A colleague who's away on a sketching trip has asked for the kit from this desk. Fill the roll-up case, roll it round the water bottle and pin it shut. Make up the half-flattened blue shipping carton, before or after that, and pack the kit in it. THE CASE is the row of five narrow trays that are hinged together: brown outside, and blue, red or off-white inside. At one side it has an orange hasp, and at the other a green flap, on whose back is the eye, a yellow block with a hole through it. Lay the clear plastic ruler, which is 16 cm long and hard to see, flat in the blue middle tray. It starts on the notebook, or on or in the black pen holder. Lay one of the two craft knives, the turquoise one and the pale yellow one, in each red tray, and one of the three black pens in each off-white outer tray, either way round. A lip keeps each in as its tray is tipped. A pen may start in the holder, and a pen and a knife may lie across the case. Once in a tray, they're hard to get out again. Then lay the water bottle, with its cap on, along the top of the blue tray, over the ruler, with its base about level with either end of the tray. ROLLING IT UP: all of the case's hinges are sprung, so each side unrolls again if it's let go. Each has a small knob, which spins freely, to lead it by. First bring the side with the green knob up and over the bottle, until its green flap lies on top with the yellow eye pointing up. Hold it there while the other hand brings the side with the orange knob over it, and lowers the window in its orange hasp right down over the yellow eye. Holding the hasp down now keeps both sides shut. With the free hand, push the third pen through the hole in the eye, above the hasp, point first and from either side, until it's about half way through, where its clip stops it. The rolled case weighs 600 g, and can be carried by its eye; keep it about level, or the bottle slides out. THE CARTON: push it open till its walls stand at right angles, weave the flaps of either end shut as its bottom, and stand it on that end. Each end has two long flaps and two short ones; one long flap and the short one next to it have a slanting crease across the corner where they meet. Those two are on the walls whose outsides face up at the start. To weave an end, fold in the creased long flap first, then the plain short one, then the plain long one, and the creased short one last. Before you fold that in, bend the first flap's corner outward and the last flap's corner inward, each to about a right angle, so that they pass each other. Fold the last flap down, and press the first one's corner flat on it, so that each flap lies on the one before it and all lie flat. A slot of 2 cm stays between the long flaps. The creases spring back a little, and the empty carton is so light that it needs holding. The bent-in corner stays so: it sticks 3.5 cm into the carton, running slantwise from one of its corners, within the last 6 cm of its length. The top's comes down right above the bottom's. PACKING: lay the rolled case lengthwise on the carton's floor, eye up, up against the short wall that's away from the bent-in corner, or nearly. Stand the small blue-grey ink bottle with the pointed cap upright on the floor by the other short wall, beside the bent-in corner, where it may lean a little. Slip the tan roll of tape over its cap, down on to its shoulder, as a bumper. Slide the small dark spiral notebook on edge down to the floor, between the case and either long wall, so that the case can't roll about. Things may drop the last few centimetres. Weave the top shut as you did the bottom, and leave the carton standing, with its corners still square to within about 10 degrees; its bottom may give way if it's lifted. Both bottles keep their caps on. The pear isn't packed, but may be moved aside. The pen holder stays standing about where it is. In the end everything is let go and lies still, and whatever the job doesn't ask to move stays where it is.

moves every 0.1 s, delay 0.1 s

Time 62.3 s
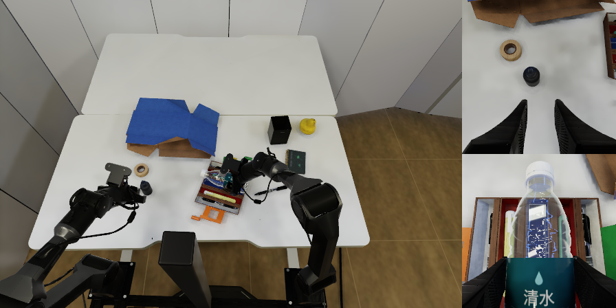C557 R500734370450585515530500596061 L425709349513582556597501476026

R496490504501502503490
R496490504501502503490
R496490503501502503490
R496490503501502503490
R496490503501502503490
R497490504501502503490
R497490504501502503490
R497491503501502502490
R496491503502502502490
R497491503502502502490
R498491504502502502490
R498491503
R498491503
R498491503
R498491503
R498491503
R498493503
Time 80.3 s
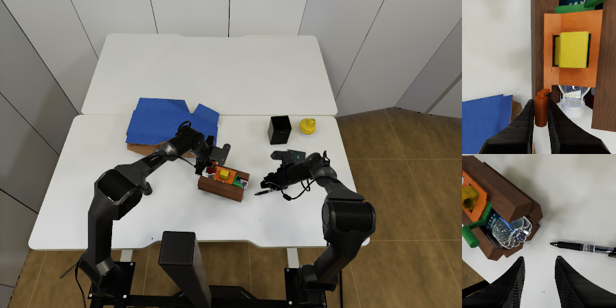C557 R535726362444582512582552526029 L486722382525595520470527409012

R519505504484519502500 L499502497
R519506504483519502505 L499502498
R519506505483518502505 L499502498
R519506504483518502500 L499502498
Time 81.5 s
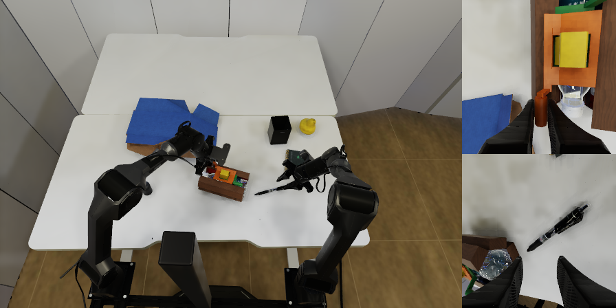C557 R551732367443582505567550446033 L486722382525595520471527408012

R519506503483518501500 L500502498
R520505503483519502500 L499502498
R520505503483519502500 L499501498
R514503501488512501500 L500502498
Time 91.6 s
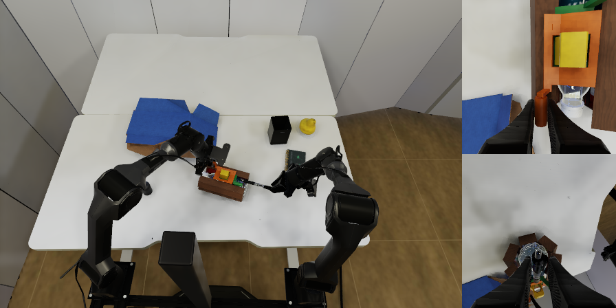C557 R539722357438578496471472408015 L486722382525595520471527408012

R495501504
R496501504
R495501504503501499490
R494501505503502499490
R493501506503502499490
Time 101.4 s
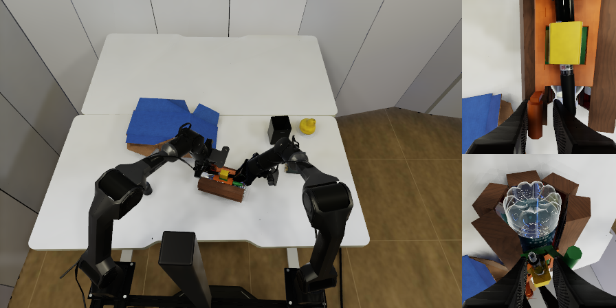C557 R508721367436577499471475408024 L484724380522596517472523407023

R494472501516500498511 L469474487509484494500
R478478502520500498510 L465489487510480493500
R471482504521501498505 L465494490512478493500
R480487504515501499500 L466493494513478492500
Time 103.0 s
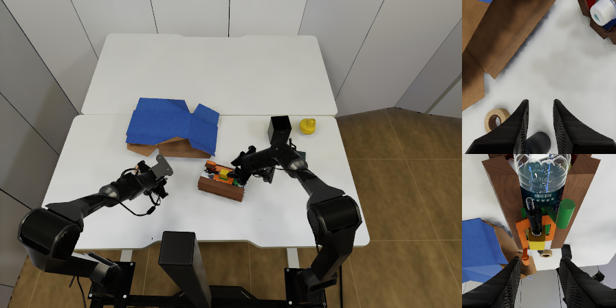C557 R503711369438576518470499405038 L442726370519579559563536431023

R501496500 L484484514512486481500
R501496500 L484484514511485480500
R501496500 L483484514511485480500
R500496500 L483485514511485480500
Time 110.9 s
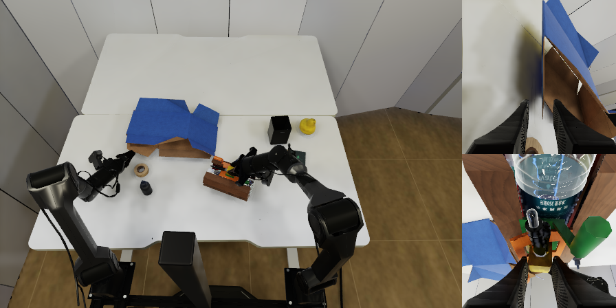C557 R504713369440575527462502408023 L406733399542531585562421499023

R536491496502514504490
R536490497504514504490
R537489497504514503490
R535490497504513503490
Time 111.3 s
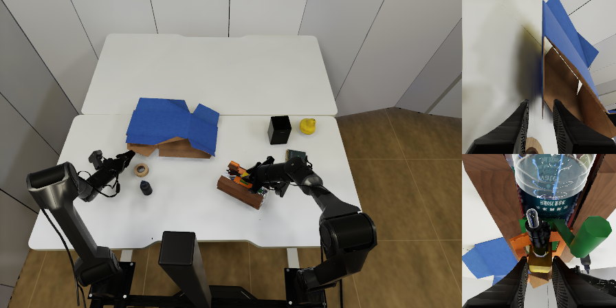C557 R517715365444576534449500414023 L406733399542531585562421499023

R536491496503513503490
R537492495503513503490
R535492496503513503490
R536492496504513503490
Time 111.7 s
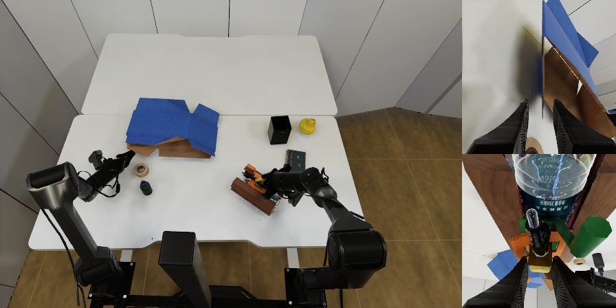C557 R530716361449576541438501422023 L406733399542531585562421499023

R536491496504513503490
R534491496504512503490
R522490499503508503490
R517490499503507503490
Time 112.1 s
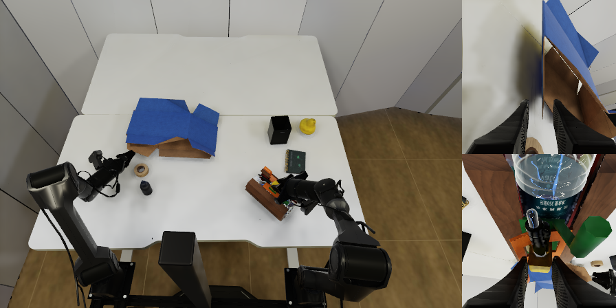C557 R543717358456576548428502431023 L406733399542531585562421499023

R514490498503506504490
R513490498503505503490
R511490499503504503490
R508490500503504504490
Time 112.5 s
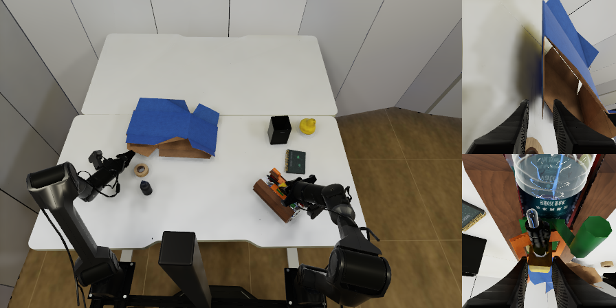C557 R549717356460575552423503436023 L406733399542531585562421499023

R507490500502503503490
R505491500502503503490
R504490500502503504490
R505491500502502503490
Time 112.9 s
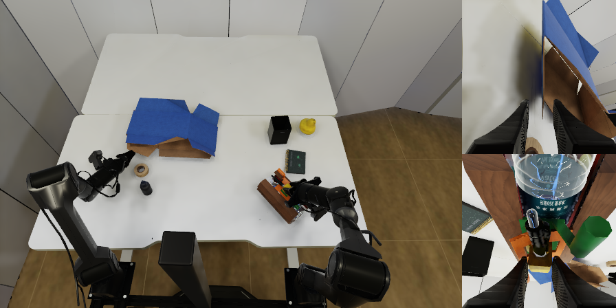C557 R552717356461575553421503439023 L406733399542531585562421499023

R503491500502502503490
R501491501503501503490
R498491502503500503490
R497491502503499502490
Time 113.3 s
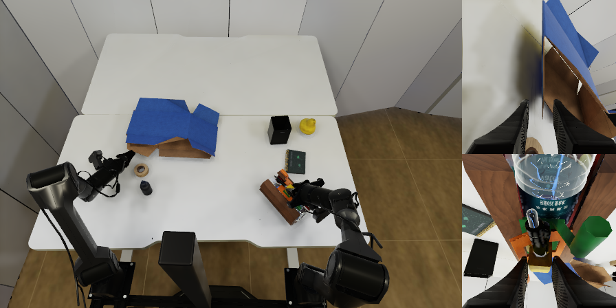C557 R554717355462575554419502441023 L406733399542531585562421499023

R496490503502500503490
R496490503502500503490
R496490503502500503490
R496490503503500503490
R496490503503500503490
R496494503502500503490 L504502508501500500500
R496499503502500503490 L507503516
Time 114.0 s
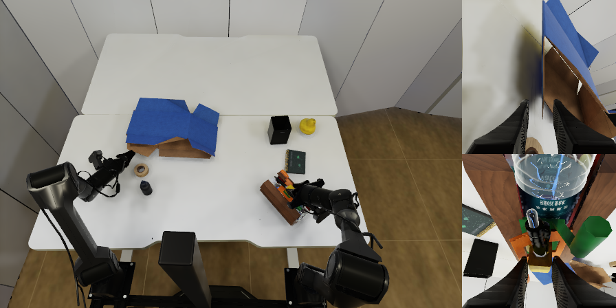C557 R554717355462575554420503440023 L407733399542531585562422498023

R496503503502500503490 L510505523502500499500
R497506504502500503490 L510509525
R499506503501500502490 L508510521
R500505501500500501490 L506509517
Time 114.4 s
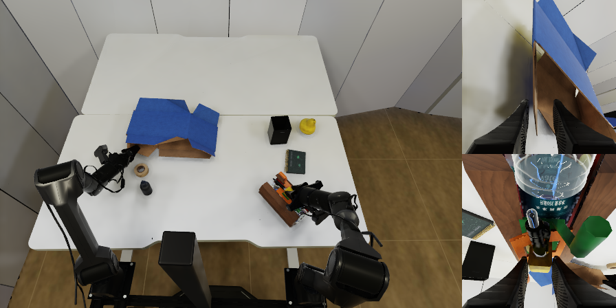C557 R553720354461575554421503439023 L410733406543528586562422495023

R501506499498500501490 L503508512
R501508497497500500490 L501508508
R501508498498500500517 L499507504
R501507498498500500517 L499506501
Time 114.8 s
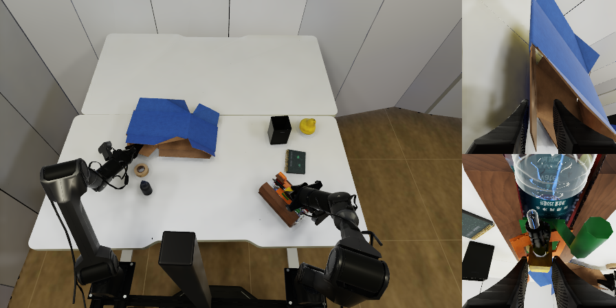C557 R553720354461575554421503439024 L412734410543528586563422494023

R501507497498500501513 L499506500
R500507497 L499506500
R500507497497500501500 L499506500
R499507497497500502500 L499506500
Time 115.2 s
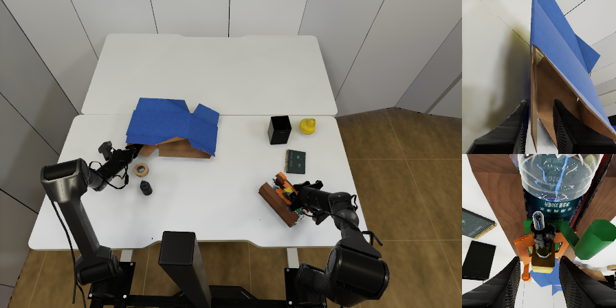C557 R554720354462575554421504439038 L412734410543528586563422495023

R499507497497500502500 L499506500498499499476
R499507497497500502500 L499505500498499499476
R498506497497500502500 L499502500499499499490
R498506497497500502500
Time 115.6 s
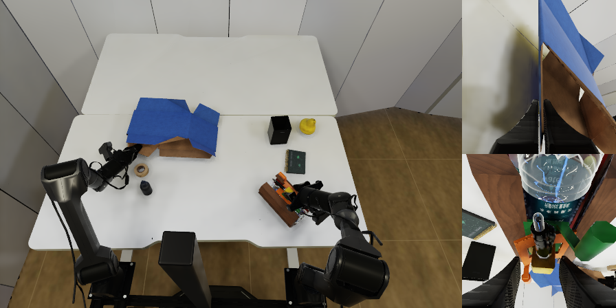C557 R554721354462575554421504439038 L412735410542529586562422496002

R498506497497500502500
R498506497497500502500
R501492493498499501500
R503476490
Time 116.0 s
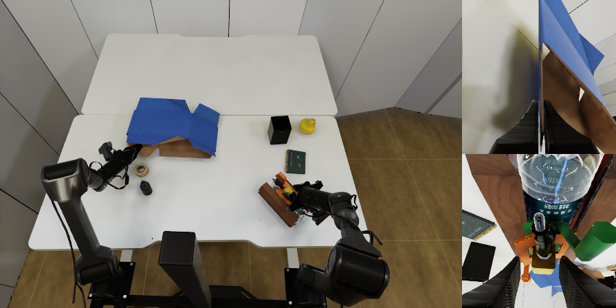C557 R554721354462575554421503439038 L412735410542529586562422496002

R504470490500498500500
R496476497503492497500
R488484504507487494500
R481489511509483492494 L503497500500500508498
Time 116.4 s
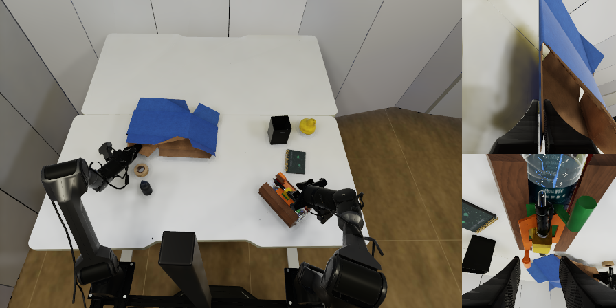C557 R554714352460575552424505436038 L412735410542529586562422497002

R478491514511481491494 L506494500500500516498
R479492516511481490493 L509491499500500522498
R480494518512482490500 L511490498501501526498
R480494519512482491495 L512491497501501527498
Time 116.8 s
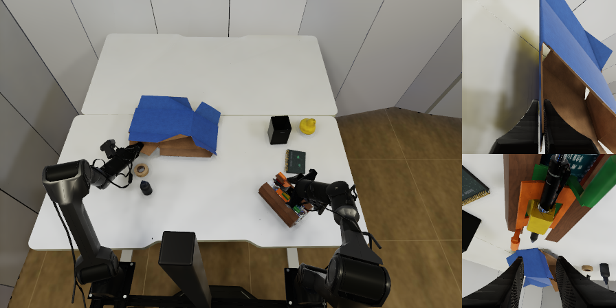C557 R547711356456574551440519422030 L414733411537534586572430497002

R479494519512482491500 L512492497500501528498
R479493519511482491495 L513494496500501528498
R479493519511482491500 L513495496500501527498
R479493519512482490494 L513496496500501527498
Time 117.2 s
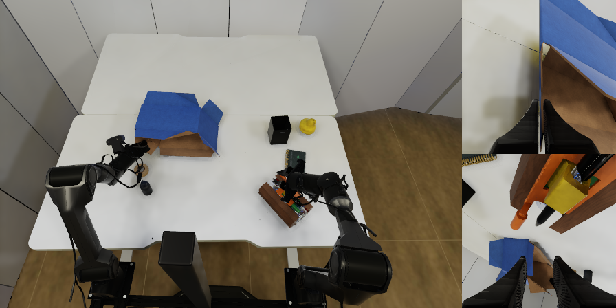C557 R541709362453573550460533414025 L419730411527541587588452496002

R479494518512482490495 L514496496500501527498
R479494518512482490495 L514497496499501527498
R480494518512481490500 L514497496499501527498
R480495518512481489495 L515499496499501527498
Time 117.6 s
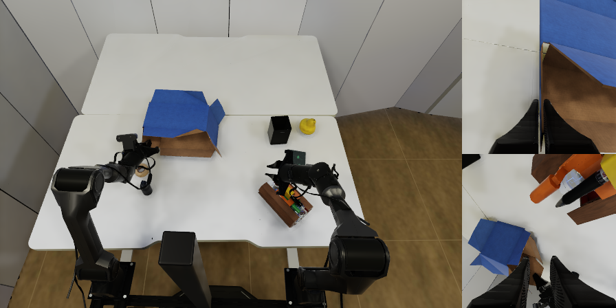C557 R534707367450572548482546413018 L423729411515546588597477496002

R480495518512481489495 L515500497499502528498
R479495518512481489494 L510500498499502520498
R479494518512481489500 L505501498499502512498
R479494517512481489500 L508496496499508504498
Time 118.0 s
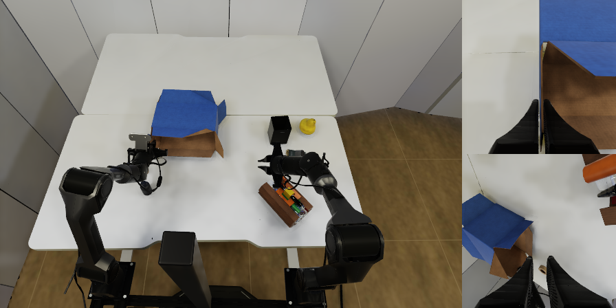C557 R527706373448572546505557418011 L428728410503547588600500496002

R480494517512481490500 L513491495499513501498
R479495516512481490500 L522492493499517500498
R479495515511480490500 L529493493500519500498
R478495515511480490491 L531494493501519500498
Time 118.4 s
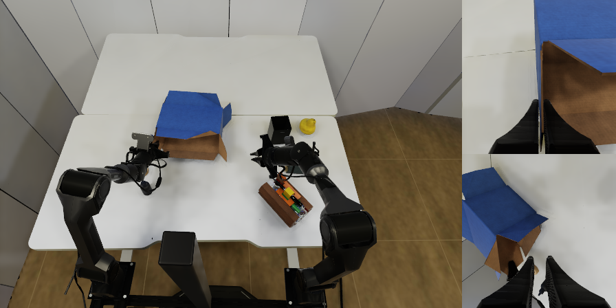C557 R521704380447572545527565429010 L432727408514549586599501483002

R478495514511480489491 L533494494501519500498
R478495514511480489500 L534494494501519500498
R478495514511480489500 L536494495502519500498
R478495514511480489500 L539494497502520500498
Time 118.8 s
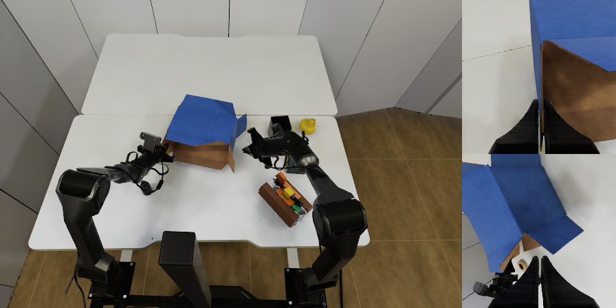C557 R514703385445573541548568444000 L442727406531550581593501463003

R478495514511480490500 L541495497502520500498
R478494513511480490500 L541500498502519499498
R478494513511480490500 L540504497502518499498
R478494513512480489500 L528503498502513499498
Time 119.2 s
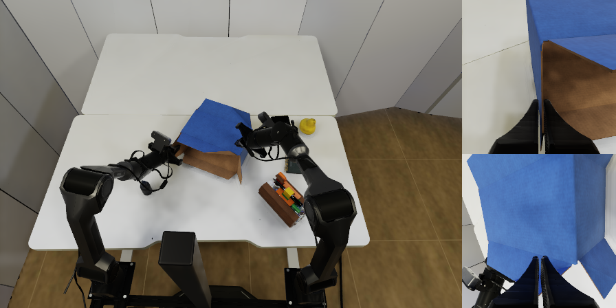C557 R507701391445574538565567464000 L454728404547549573584502446003

R479495514512480489500 L516501498501507499498
R486497509508486492500 L508501498500504499498
R488497507507487493500 L505501498
R488497507506487493500 L505501498
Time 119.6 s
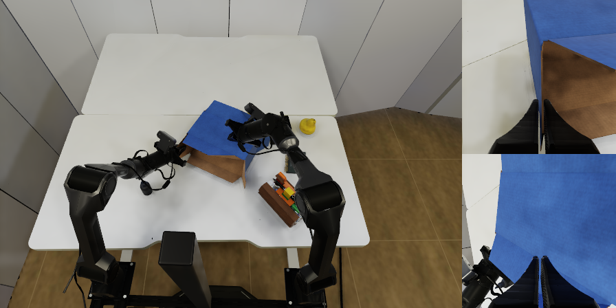C557 R501700396446576535576562484000 L459728404552548571580502440003

R487496508507487493500 L504501498
R491497504505491495500 L504501498
R492498503505492496500 L504500499
R493498504504492496500 L504500499
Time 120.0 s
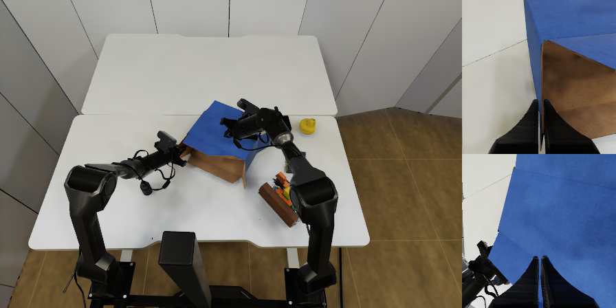C557 R498699398446577533581558495000 L459728404553548570579502439003

R492497505505492496500 L503501499
R492497504505492496500 L503501499
R492497503505492496500 L503500499
R493497503504493496500 L503501498
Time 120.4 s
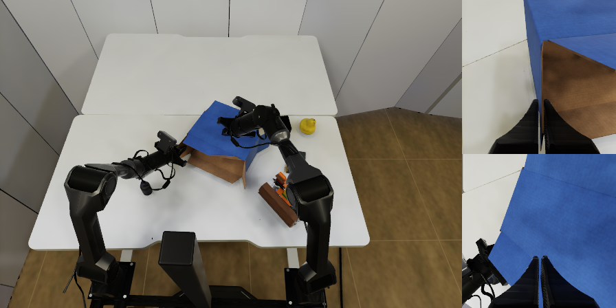C557 R496699400446578533583556503000 L459728404553548570579502439003

R495498502503495497500 L503501499
R497498500502496498500 L503501499
R498499500502497499500 L503500499
R499498500 L503501499
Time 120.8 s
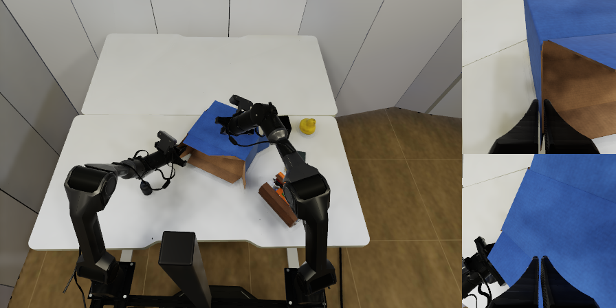C557 R495699401447578532584554508000 L459728404553548570579502439003

R499498500 L503501498
R499498500 L503501498
R498498499 L503501499
R498498499 L503501499
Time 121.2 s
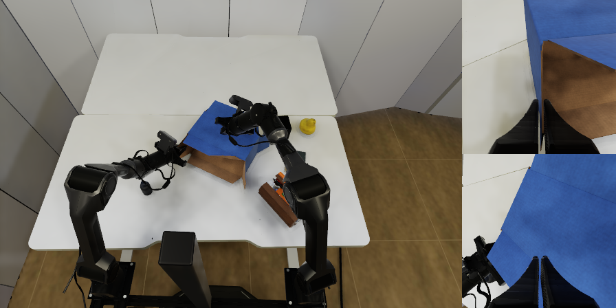C557 R495699401447579532584553509000 L459728404553548570579502439003

R499498500 L503501499
R499498500 L503500499
R499498500 L503500498
R499498500 L503501499
L503501499
L503501498
L503501498
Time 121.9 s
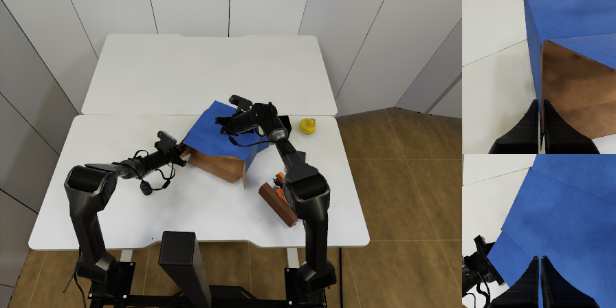C557 R495699401447578532584553510000 L459728404553548570579502439003

L503501499
L503501499
L503500498
L503501498
L503501499
L503501499
L503501498
L503500499
L503501499
L503501498
R501513507500501500500 L503500498500501500520
R502526515500502500500 L503501498500501500520
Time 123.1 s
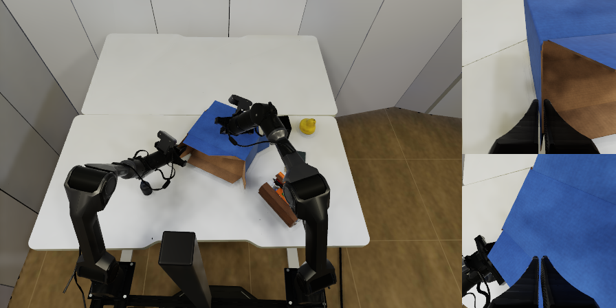C557 R495699401447578532584553511000 L459728404553548570579502439005

R503531518 L503501498500501500513
R505538512497502499500 L494494488
R508541506495502497500 L486487477
R507529503496502498500 L487488479
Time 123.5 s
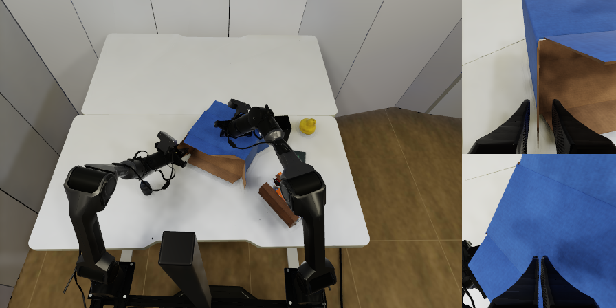C557 R495709404448580531585552510000 L459728402553548570579501439021

R508530499495501497500 L484484478
R510535495494500495500 L482482474
R510534495494500495500 L486485478
R513546491491499493500 L493491487
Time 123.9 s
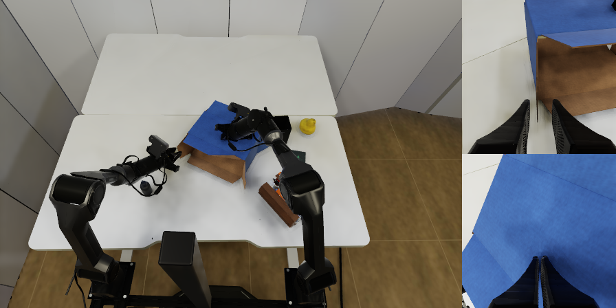C557 R495712404449581529585551509000 L453723395553549570579501439021

R515560487488498490500 L498496495
R515558487488499491500 L513498491499500498496
R515554489488499491500 L527499485497499497500
R515554488488499491500 L535501482496498497500
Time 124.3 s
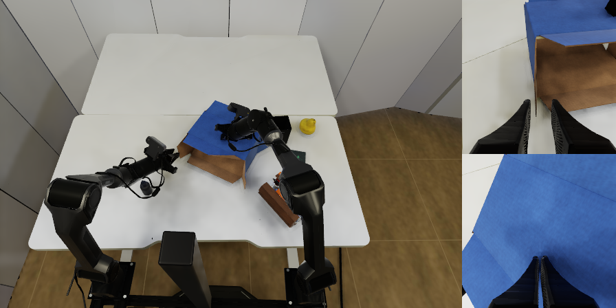C557 R495712404448580530585551510000 L454722393553548570580500439019

R515553489488500492500 L536502481496497497494
R515554489488500491500 L536503481496496497495
R515553489489500491500 L534503481496496497500
R515553489489500492500 L535503481496496498500
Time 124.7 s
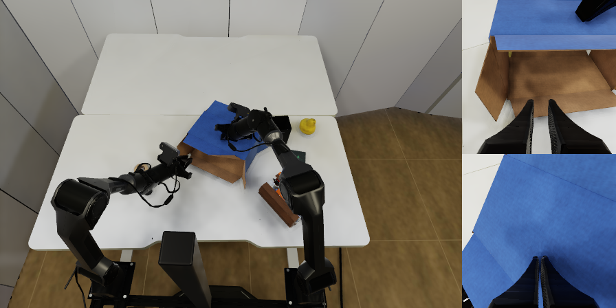C557 R495712404448580530585551510000 L467722386553549569581493442013

R515553490489500492500 L535503481496496498500
R515554489488499491500 L534504482496496498500
R515554488488499491500 L535504483496496497493
R515553489488500492500 L537503484496496497493
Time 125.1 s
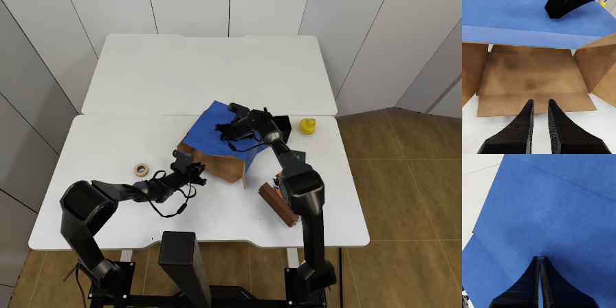C557 R495712404448580530585551510000 L479723380552551569584487447010

R515554489488500491500 L537503485496497497500
R515554489489500491500 L537503484496497497496
R515553489489500492500 L538503484496497497500
R515553489488500492500 L537502484496497498500
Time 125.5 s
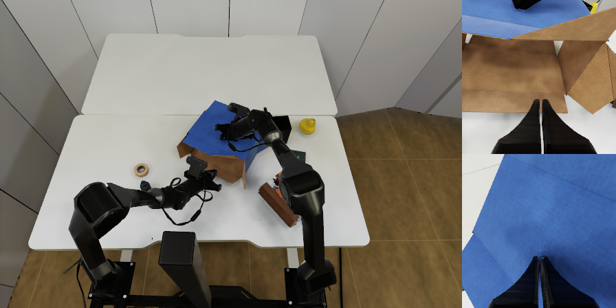C557 R495712404448580530585551510000 L491724374551552569585481451000

R515554488488499491500 L538502484496497498500
R516554489488500491500 L538502483496497497500
R516553489488500492500 L537503483496497497500
R516553489488500492500 L538502484496497497500
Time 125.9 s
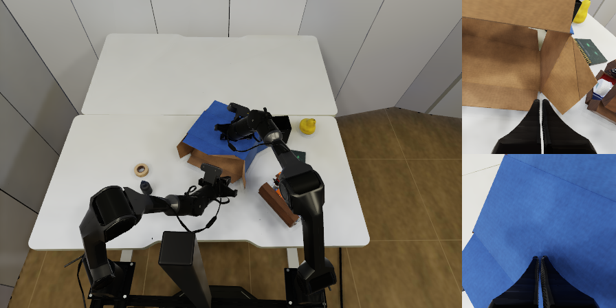C557 R495712404448580530585551511000 L504725367550554568586475457000

R516554489488500491500 L538501485497497497500
R516553489488500491500 L537500486498497497500
R516553489488500492500 L527499500
R516553489488500492500 L519497515
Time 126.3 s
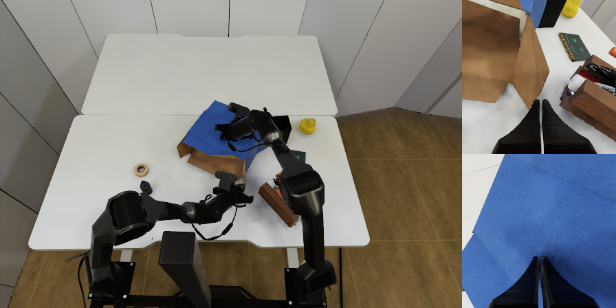C557 R495712404448580530585551511000 L517727362550555567587469461000

R516553489488500491500 L514496526
R516553489488500491500 L513497529
R516553489488500492500 L508499520
R516553489488500492500 L503500510
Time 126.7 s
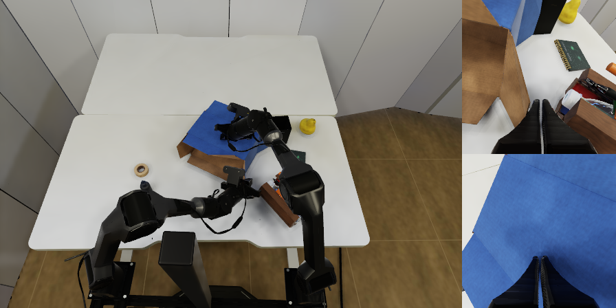C557 R495712404448580530585551511000 L522726368549555568587468462000

R516553489488500491500 L489500503
R516553489488500491500 L477500502501500501500
R515553489488500492500 L468499504501499501500
R516554489488500492500 L466497506502498501500
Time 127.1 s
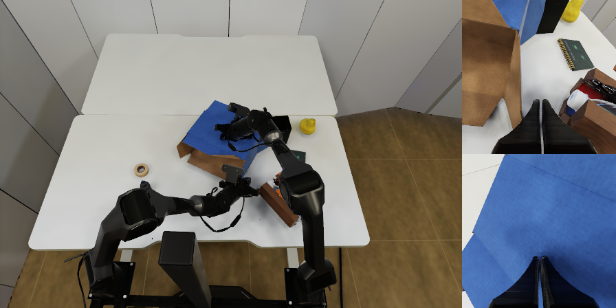C557 R495712404448580530585551511000 L519727369549556567587469462000

R516553489488500491500 L476495505
R516553489488500491500 L487495504
R516553489488500492500 L492484496502499500500
R516554489488500492500 L492473489501498500500
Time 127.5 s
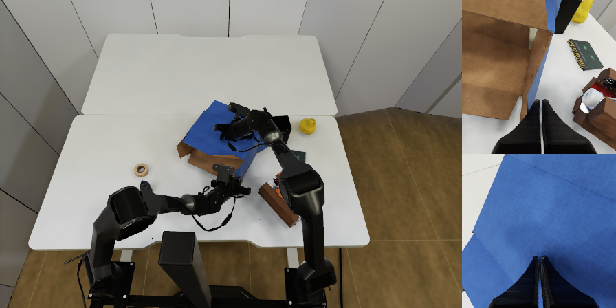C557 R495712404448580530585551511000 L513727370548556568588469464000

R516553489488500491500 L496469493501497500500
R516553489488500491500 L500471498501497501500
R516553489488500492500 L501481502
R516554489488500492500 L501486503
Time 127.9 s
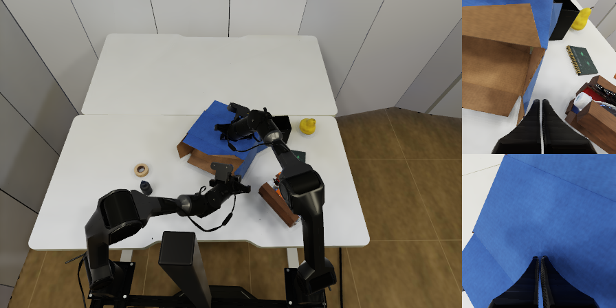C557 R495712404448580530585551511000 L512719368545556569589469468000

R516553489488500491500 L494492506
R516553489488500491500 L488495510
R516553489488500492500 L483498514503500501500
R516554489488500492500 L481502516
